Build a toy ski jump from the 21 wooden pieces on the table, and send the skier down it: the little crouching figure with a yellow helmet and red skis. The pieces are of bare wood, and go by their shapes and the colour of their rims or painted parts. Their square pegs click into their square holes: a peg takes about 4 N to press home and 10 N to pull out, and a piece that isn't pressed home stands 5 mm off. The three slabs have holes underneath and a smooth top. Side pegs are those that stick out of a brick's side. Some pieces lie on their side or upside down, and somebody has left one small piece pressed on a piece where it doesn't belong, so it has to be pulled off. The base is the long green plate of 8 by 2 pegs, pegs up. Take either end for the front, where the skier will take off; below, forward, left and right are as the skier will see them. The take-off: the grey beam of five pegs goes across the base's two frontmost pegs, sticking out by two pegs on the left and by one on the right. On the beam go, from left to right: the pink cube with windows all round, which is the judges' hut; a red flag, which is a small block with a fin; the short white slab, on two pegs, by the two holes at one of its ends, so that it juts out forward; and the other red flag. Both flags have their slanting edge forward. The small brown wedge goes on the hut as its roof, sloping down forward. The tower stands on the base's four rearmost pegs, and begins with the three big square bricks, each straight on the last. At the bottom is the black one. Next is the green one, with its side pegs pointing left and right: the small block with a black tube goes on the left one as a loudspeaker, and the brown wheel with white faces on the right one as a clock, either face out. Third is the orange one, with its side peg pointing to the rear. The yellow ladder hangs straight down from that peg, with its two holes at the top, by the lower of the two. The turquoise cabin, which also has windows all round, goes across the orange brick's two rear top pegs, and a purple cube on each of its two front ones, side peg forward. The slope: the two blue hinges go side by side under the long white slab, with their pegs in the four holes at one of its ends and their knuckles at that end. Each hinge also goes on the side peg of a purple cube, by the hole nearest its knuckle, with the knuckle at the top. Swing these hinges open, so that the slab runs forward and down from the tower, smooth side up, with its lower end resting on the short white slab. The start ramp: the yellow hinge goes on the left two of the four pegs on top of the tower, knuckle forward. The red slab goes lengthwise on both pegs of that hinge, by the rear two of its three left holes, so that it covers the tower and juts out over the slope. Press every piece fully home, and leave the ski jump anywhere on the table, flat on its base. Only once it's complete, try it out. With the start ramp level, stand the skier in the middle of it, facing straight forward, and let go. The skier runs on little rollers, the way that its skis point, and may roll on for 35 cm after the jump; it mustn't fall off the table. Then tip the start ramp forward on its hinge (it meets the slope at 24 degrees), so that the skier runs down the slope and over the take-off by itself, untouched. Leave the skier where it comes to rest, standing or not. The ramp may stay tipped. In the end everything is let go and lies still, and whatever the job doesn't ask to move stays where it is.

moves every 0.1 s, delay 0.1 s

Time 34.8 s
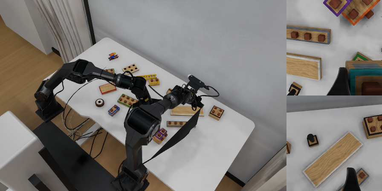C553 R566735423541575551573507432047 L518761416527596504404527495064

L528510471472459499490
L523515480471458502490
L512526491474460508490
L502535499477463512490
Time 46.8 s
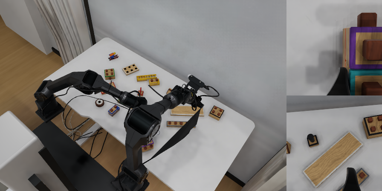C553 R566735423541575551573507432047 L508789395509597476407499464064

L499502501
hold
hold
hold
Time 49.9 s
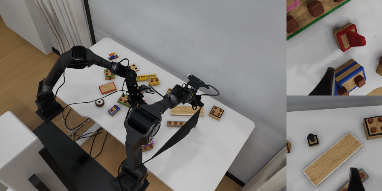C553 R565735424540576551575505435041 L502777430525589461559454433085

R473528531482470497500 L491501528486454512500
R466533535480464497500 L491501528485454512500
R459536536479460497500 L490501528485454512500
R455537535480458497500 L489502529485454512500
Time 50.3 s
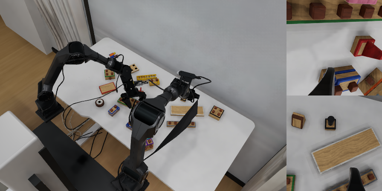C553 R557743434526584548592492463041 L498778439532587462589459479085

R451537531482456498500 L488503528485454512500
R449537529484455498500 L487504528484454512500
R447536525485455499500 L486505527484454512500
R445536523486455500500 L485506527483454512500
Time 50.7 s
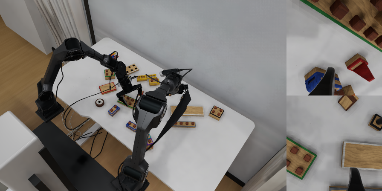C553 R542754445507592539598487513041 L494779449538586467591473532085

R443536519488454501500 L486508524484456511500
R441537516489454502500 L486510522485458510500
R442538511491456503500 L490512517488465508500
R443538508492458504500 L492514514489470507500
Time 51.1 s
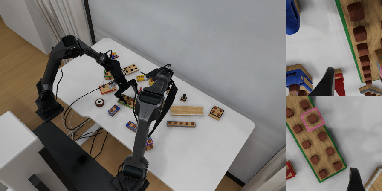C553 R524765452490596526579492561041 L489782457542586472566491574085

R452537505494466504500 L498515507493481504500
R460535503496473504500 L501517501495488503500
R473530500497484503500 L501514498497495503500
R484525500498491502500 L499510497498498502500
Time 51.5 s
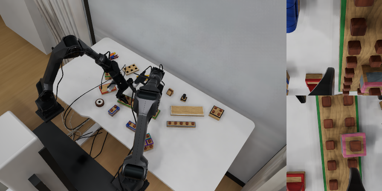C553 R509776455479597515552498585041 L489786460545586477548499588085

R492515500499496501500 L500505496
R496508501 L500503497
R497504501 L500503497
R498503501 L500503497
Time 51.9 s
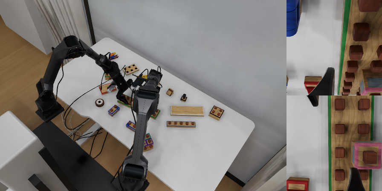C553 R506780454477597512547500588041 L488787460545586476547500588085

R498504501 L500503497
R498503501 L500502498
R498503500 L501500498
R498502500
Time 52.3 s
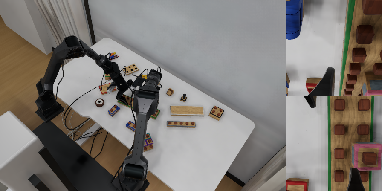C553 R506781454477597512547500588041 L488788459544587476547501588085

hold
hold
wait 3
R498507500 L503505500501500500493
R496513501 L506510498501500500493
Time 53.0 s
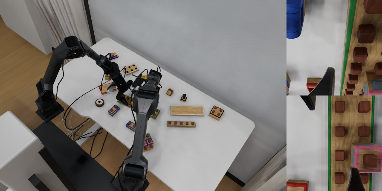C553 R506781454477596512547500588041 L488788459544587476547501588084

R494519501 L509516496
R493522501 L511518496
R494521501 L511517496
R495518500 L509514497
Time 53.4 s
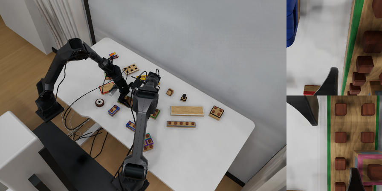C553 R504787455477596513547500588041 L491793458543587476547501588079

R497513500 L506510498
R498508500 L504506499
R499504499 L503503500
R500502499 L502501500
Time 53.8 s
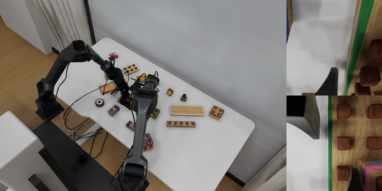C553 R503791455477597512547500588041 L493796457543587476547501588079

hold
hold
R500501499499500501460 L501500501501500499460
R500501499499500501460 L501500500500500499460
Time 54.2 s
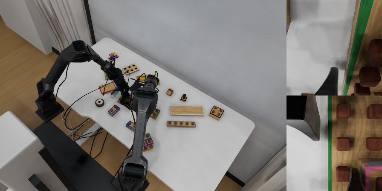C553 R503791455477596513547500588036 L493796457544587476547500588072

R500501499499500500470 L500500500500500499460
R500501500500500500470 L500501500500500500460
R500501500500501500470 L500501500500500500460
L500500500500500500460
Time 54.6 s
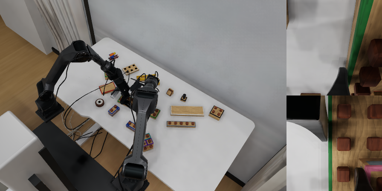C553 R503791455477596513547500588031 L493796457544587476547500588064

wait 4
R500498501 L494509499500501502490
R500495503501500500490 L488517499500501505490
R500488507503500500490 L482524498501501507490
R500481512506501500490 L476531497501502509490
R500473517508501501490 L473534495500502510490
R500464521510501501490 L470538494500502511490
R499458523511502501490 L471537495500502511490
R499452526512502501490 L471536495500502510490
R499447528513502501490 L472536495500502510490
R499442529515502501490 L472536495500502510490
R499440530515502501490 L475532496500502509490
R499440530515502500490 L478529496500502508490
R499472513506501500490 L484521497500501506490
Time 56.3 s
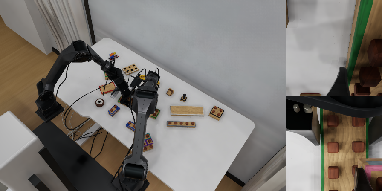C553 R503781460476595520548494587031 L493796457544587476547500588064

R500505491496499499490 L489514497500501504490
R501519482491498499490 L493509498500501502490
R502525478489498499490 L498503498500501501490
R502520481491498499490 L499501498500501500490
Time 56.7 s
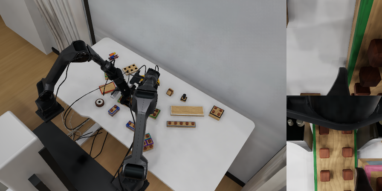C553 R502780460475595520548494587031 L493796457544587476547500588064

R503513486494498499490 L500499499
R503505492497499499490
R503500496
R503498497
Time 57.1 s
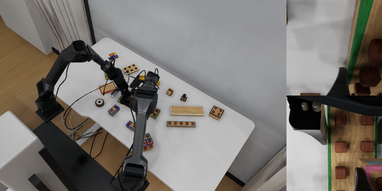C553 R502785456475596513548500588031 L493796457544587477547500588064

R503498497
R503498497
R503498497
R503498498
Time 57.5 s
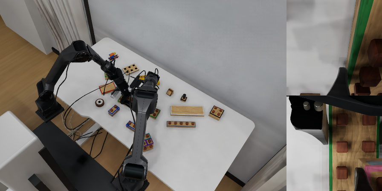C553 R502786456475596513547500588031 L493796457544587477547500588064

R502497499
R501497500
R500497501
R500497501
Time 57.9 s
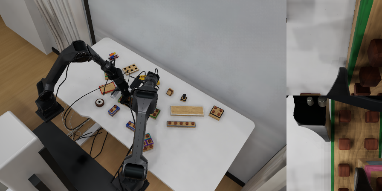C553 R502786455476596512547501588031 L493796457544587477547500588064

R500498501
hold
hold
hold
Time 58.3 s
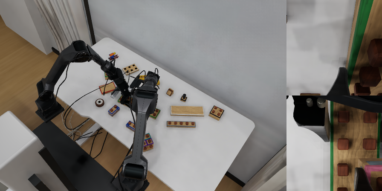C553 R502785456476596512547500588031 L493796457544587477547500588064

R500493500 L499501500500500500515
R500486500 L500500500500500499515
R514477499500505499490 L496494501500500500513
R527472498500511499490 L493488502
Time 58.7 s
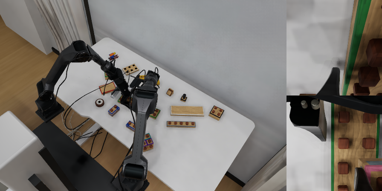C553 R502783455476596512547501588031 L493796457544587477547499588077

R551477494500520500490 L486474507501503499500
R571484490500527500490 L480462511503505498500
R581494482500532500490 L475456515512516497500
R583500476499534500490 L473456517520526497500
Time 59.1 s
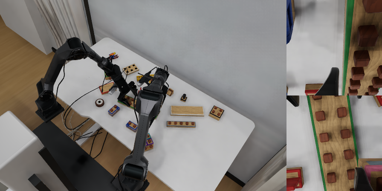C553 R518775453479596517565501576031 L490788459545587479552494585078

R581503471500534500490 L473460517527534497500
R581503470501535499490 L473464517530538497500
R578503465501535499490 L474467518531539498500
R576504461502535499490 L476469519532539498500
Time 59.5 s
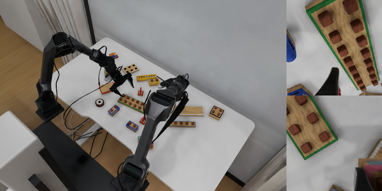C553 R544776443486597521589503546031 L483774465543590489577470556078

R570507459502533499490 L478468521533538499500
R565510458502531498490 L478468521534538499500
R550517466502525498490 L480468522533535500500
R537522473502519499490 L482469522533534500500
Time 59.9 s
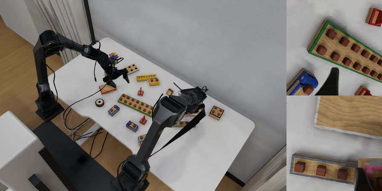C553 R566779428495597524599502512031 L476764470542591503591458505078

R521523486502511499490 L486472520528528500500
R510523495501506500490 L488476517525523501500
R504517500501503500490 L491482513518516501500
R503510502 L493487510513511500500
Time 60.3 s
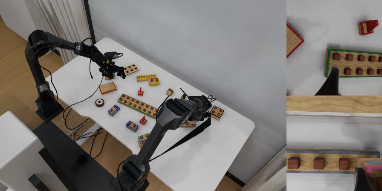C553 R573785423499597525600501500031 L472756475545588515586463464078

R502506502 L496492507507506500500
R502504502 L497496505504503499500
R502504502 L498497504
R502504501 L498497504
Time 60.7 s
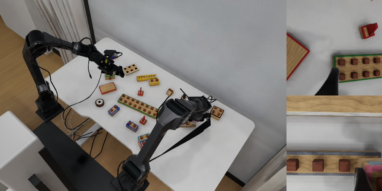C553 R573785423499597525600501499031 L471754476545587518583466455078

R502504501 L499497504
R501503500 L499497504
L499498503
L499498502
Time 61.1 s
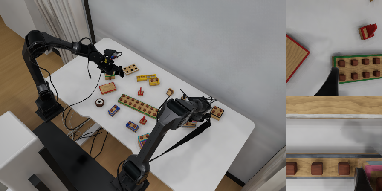C553 R573786423500597526600501498031 L471753477546587519582466455078

hold
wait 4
R500502499
R500503499
R500504499
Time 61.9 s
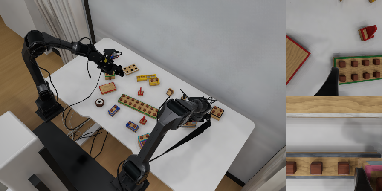C553 R574787423500597526600501498031 L470753477546586519582466455078

R500504500
R500503500
hold
hold
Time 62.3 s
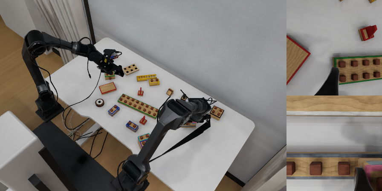C553 R574788423500597526600501498031 L470753477546586519582466455078

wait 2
R500502500
R501503500
R500505500
R500506500
R500505500
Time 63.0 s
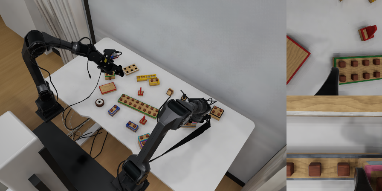C553 R574789423500597526600501498031 L470753477546586519582466455078

R499504499
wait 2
R497508497499500501490
R495516494497500502490
R492519492496499503490
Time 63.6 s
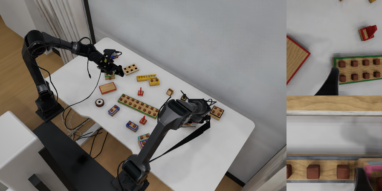C553 R574790423500597526600501498031 L470753477546586519582466455078

R490522490495499504490
R488521488495499505490
R487522487495499505490
R487523487494499505490
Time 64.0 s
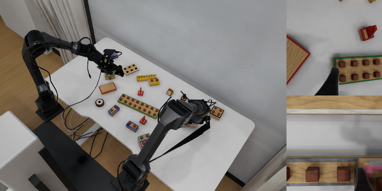C553 R574791423500597526600501498031 L470753477546586519582466455078

R486524486494499505490
R486524486494499505490
R486524486494499506490
R490516491496499504490
R495508496498500502490
R498504498499500501490
R499501500500500500490
hold
R499502500
R499502500
R499502500
R499502500
R499502500
R499502500
hold
R499502500
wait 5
R499501500500500500514
R499501500500500500510
R499501500500500500508
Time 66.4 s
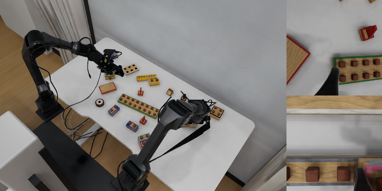C553 R574792423500597526600501498036 L470753477546586519582466455078

R500497501
R500495501
R500495501
R500489499
R500483498
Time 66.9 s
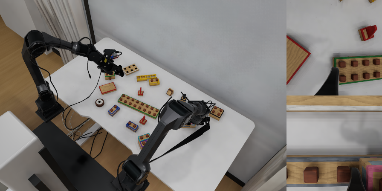C553 R574793422500597525600501498041 L470753477546586519582466455078

R498472504503501499500
R496465510505503498500
R488474535510507496500
R481486557516511495500
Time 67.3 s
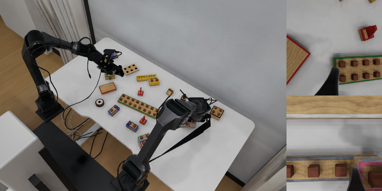C553 R573785424502596529600499496041 L470753477546586519582466455078

R473498572520514493500
R471502576523517493500
R469506571523520493500
R467508566524522493500
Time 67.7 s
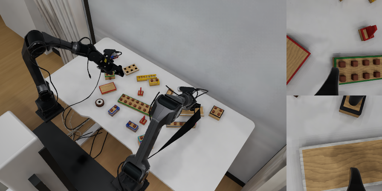C553 R563784447514587547598495482041 L470753477546586519582466455078

R463507557524525493500
R461505549525526493500
R463503535524527492500
R466501524523526491500
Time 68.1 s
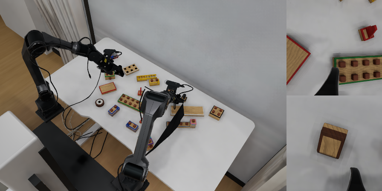C553 R549788465534571561590495456041 L470753477546586519582466455078

R478502516520523491500
R488505513517520491500
R501504513512513494500
R510502512507507496500
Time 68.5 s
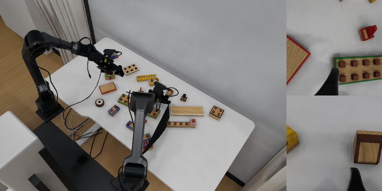C553 R539791471554555564577498436041 L470753477546586519582466455078

R511498509504503498500
R509495506503502498500
R508495503502502499500
R508495502
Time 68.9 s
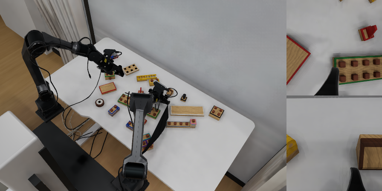C553 R540792473557552563575499433041 L470753477546586519582466455078

R507495502
R507496502
R505496502
R503498501
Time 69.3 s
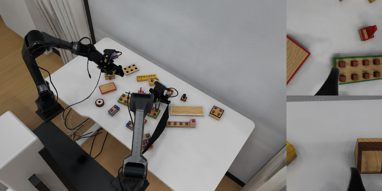C553 R541792474558552563574500432041 L470753477546586519582466455078

R502499500
hold
hold
hold
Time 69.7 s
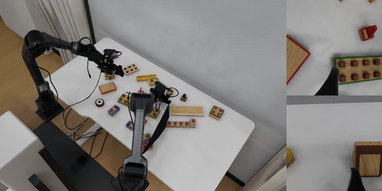C553 R542791474558551563573500432041 L470753477546586519582466455078

hold
hold
R503502504500499499513
R507505509500499499513
R510507513500500500506
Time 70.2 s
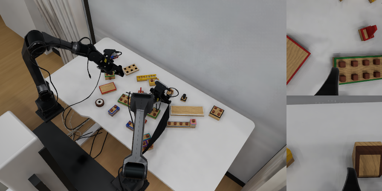C553 R542792474559551563573500432050 L470753477546586519582466455078

R512509515
R510510513
R508510510
R504508507
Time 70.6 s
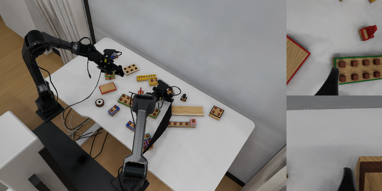C553 R547794479560549564573499432053 L470753477546586519582466455078

R502506505
R500504503
R499503502
R498503501
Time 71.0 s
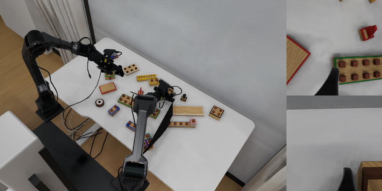C553 R548795480560549563573499432053 L470753477546586519582466455078

R497503501
R497502501
R497502501
R498501501
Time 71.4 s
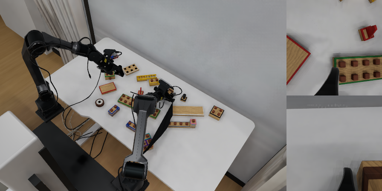C553 R548795480559550563573499432053 L470753477546586519582466455078

hold
hold
R500500500501500500460
R500499500501500500460
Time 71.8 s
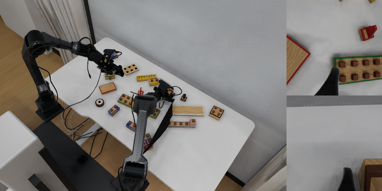C553 R547796480558551563573500432046 L470753477546586519582466455078

R500499500501500500462
R500500500500499499470
R500500500500499499470
R500500500500500499470
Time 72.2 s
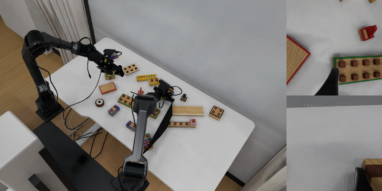C553 R547796481558551564574500432031 L470753477546586519582466455078

hold
hold
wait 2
R500493499
R500487499
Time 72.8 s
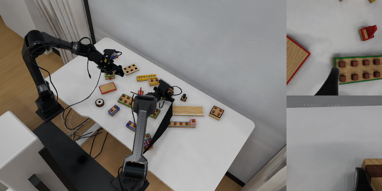C553 R547796481558550564574500433031 L470753477546586519582466455078

R503471499502502504490
R507456501505503507490
R516451498511507518490
R523455494516511528490
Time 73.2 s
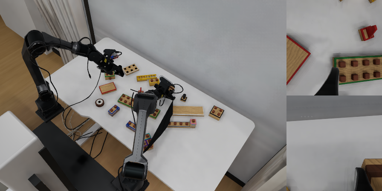C553 R549787480558551564572505431031 L470753477546586519582466455078

R527466487519515536490
R527475484520517539490
R524482481518518540490
R521485480517518539490
